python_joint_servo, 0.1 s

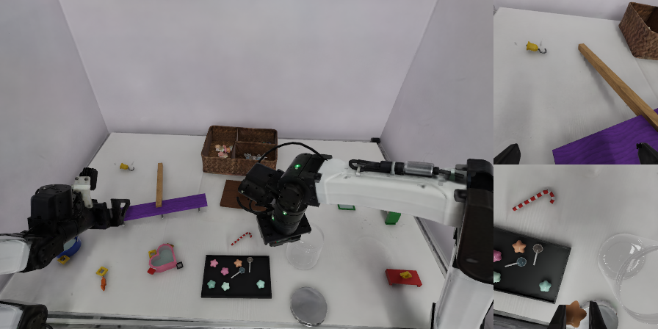R joints 60 106 87 -64 10 42, 210 -89 129, 21 3 -98, 29 -96 3, 16. L joints -6 66 14 24 3 -8, 322 355 105, 87 -15 -47, -10 -98 15, 93. Camera -163 -11 691, 75 0 -67, 2 -100 2
right.servo_j([1.053, 1.841, 1.512, -1.110, 0.172, 0.740])
right.gripper.move(0.016)
left.servo_j([-0.111, 1.153, 0.246, 0.417, 0.060, -0.146])
left.gripper.move(0.093)

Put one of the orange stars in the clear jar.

right.servo_j([0.940, 1.785, 1.488, -1.178, 0.105, 0.587])
right.gripper.move(0.012)
